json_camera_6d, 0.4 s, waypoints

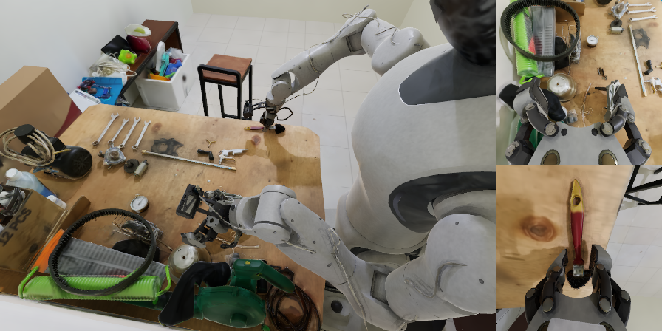R 79 -181 1096, -21 55 81, 6 -82 57, 40. L -141 137 616, -80 16 57, 24 -80 55, 120. Camera 812, 0 -57 -82
{"right": {"position": [0.079, -0.181, 1.096], "rotation": [-0.976, -0.171, -0.136, 0.064, -0.818, 0.572], "gripper": 0.040}, "left": {"position": [-0.141, 0.137, 0.616], "rotation": [-0.543, -0.582, -0.605, 0.238, -0.798, 0.553], "gripper": 0.120}}

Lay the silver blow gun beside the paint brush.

{"right": {"position": [0.077, -0.192, 1.072], "rotation": [-0.978, -0.165, -0.129, 0.062, -0.817, 0.573], "gripper": 0.040}, "left": {"position": [-0.141, 0.137, 0.617], "rotation": [-0.544, -0.582, -0.605, 0.239, -0.798, 0.553], "gripper": 0.121}}
